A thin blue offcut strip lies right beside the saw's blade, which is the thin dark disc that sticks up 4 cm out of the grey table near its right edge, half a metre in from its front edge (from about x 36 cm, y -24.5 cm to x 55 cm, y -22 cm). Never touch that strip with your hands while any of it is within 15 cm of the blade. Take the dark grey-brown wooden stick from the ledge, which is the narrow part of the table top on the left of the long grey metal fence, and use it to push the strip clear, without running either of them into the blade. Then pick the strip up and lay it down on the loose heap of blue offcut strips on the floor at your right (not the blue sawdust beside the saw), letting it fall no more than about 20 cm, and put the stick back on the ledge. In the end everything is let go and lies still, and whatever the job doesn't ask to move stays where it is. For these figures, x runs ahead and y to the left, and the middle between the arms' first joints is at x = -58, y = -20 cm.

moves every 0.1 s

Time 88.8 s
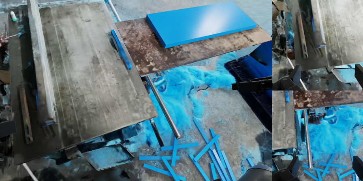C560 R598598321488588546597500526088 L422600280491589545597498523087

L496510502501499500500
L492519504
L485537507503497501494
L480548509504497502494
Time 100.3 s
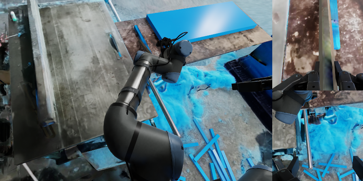C560 R598598321488588546597500526088 L552685412482587545593500536026

hold
hold
L493494498502500500490
L487487495504500501490
L473475487507499502490
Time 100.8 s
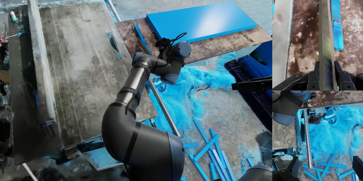C560 R598598321488588546597500526088 L549683410482586548593500536026

L465468482509498503490
L451466472511497504490
L445466466512497505490
R497504506 L439474461509498504490
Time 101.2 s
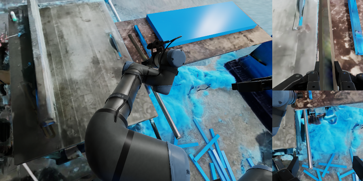C560 R598598321488588546597500526088 L531673399475578558592500539026

R495508512 L438480461506499502490
R490516523499499500500 L436490461
R488521530 L435494460
R483528540498499499500 L435497461
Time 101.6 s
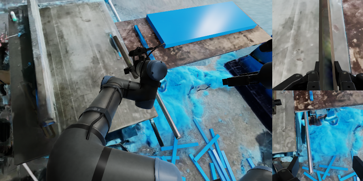C560 R594603330487588545596500527088 L508670384474576560592500539026

R481531545 L435497461
R479535549498499499493 L436498461
R479534550498499500493 L435498460
R479536551498499499491 L435498460
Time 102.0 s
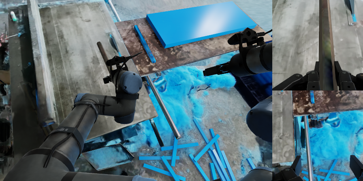C560 R587614345488589543596500528081 L487670371474576560592500539026

R478533552498499500500 L435498460
R479534551 L435498460
R479533551498499500500 L435498461
R479534551 L436498461
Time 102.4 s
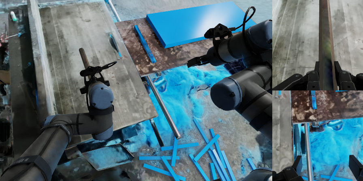C560 R578628366488590541596500529078 L460670354474576560592500539026

R478534552498498499500 L436499461
R478535551498498499493 L436499460
R478534551498498499493 L435499460
R478535551498499500491 L435499460
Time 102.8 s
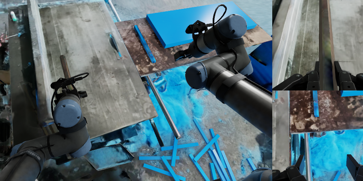C560 R570641385488592538595500531072 L436670339474576560592500539026

R479534551 L435499461
R479535551498499500500 L435499460
R479535552 L435498460
R479535552498499499500 L435499460
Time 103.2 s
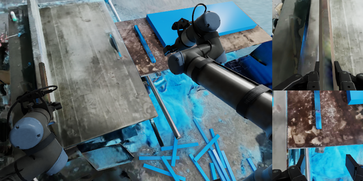C560 R562654404487592536595500532069 L412670324474576560592500539026

R479535551 L436500460
R479535551498499499493 L436502460
R479536551498499499493 L436503460
R480534549498498499492 L450526469
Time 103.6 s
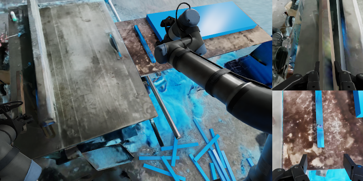C560 R554666423488593534594500533062 L389672309474576560592500539026

R480533546 L464548477
R484527538 L485560490
R487524532498500500500 L494555496
R492516522 L501543501
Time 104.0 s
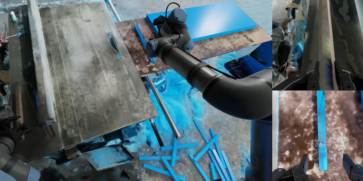C560 R548675436488594533594500534061 L383691305474576560592500539026

R494512516 L501534500
R497506507 L500523500
R499503503 L500518499
L500510500
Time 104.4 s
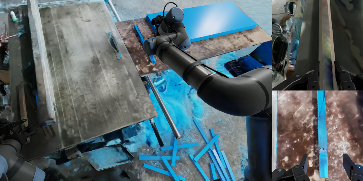C560 R546677439488594532594500534061 L383700305474576560592500539026

L500504500
hold
hold
hold
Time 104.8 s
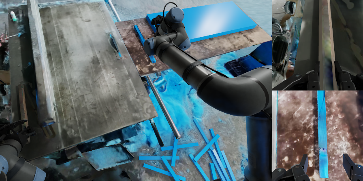C560 R547677439488594532594500534061 L383700305474576560592500539026

R498505506502499500500 L500500500500500500532
R496510513503499501500 L500501500500500500532
R491518525506499502500 L500501500500500500532
R489522531507500503500 L500501500500500500524
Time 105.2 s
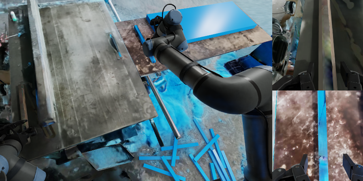C560 R544682445486592536594500535061 L383700305474576560592500539052

R487525534508500503500 L500492499500500500511
R489525532507500502500 L501484497
R491524525505500501500 L502470493
R494523519 L504464490
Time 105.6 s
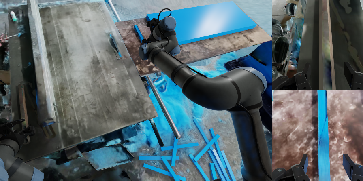C560 R540691456484589543594500535061 L383694304474576560592500539057

R496522513 L505455485
R496522511 L507452481
R497520508 L507456479
R497517507 L507463480
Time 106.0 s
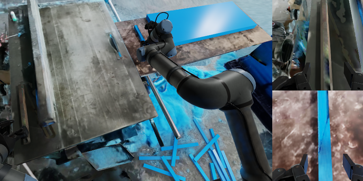C560 R539698459484589544594500535061 L386677297474576560592500539057

R499510504500500501460 L505475485
R500505501500500501460 L504481489
R500499500500500500460 L502492495
R500498500500500500460 L501497498
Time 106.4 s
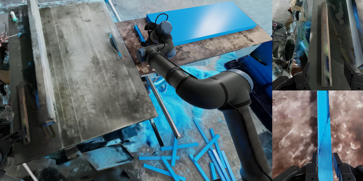C560 R539700460483589544594500535026 L387671294474576560592500539057

R500498500500500500471
R499498500501500500477
R500498500501500500477
R500498500501500500477
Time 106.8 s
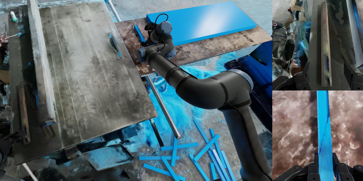C560 R539700460483588544594500535023 L387671294474576560592500539057

R499498500
R499498500
R499498500
hold
hold
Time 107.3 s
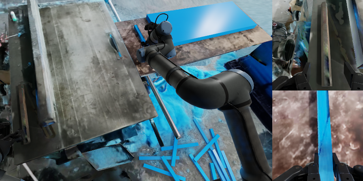C560 R539700460483588544594500535023 L387671294474576560592500539057

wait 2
R501491497
R502481495
R507468483
R512463474499501500490
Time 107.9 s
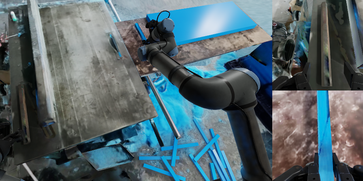C560 R540692456483588544594500535023 L387671294474576560592500539057

R521463456500502500490
R527466447
R535473440500502500490
R539475443500503500490
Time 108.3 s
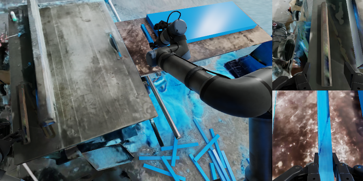C560 R551680437484588544594500533023 L387671294474576560592500539057

R549485448500507500490
R555490451500510500490
R561497456500512500490
R563499458500511500490
